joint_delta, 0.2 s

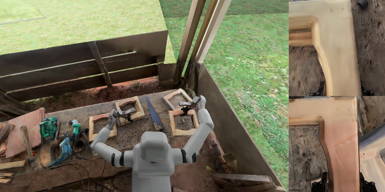R joints 93 44 -133 -38 57 -19 79, 484 -378 74, -9 45 -89, 99 -2 -11, 55. L joints -40 49 47 -87 -6 35 -65, 467 194 30, 14 -47 -87, -96 -27 -1, 58. Camera -120 44 1337, 56 -1 -83, -4 -100 -2

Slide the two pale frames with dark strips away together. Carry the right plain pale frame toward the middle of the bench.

R501499501501503500503460 L499498500501502498502460
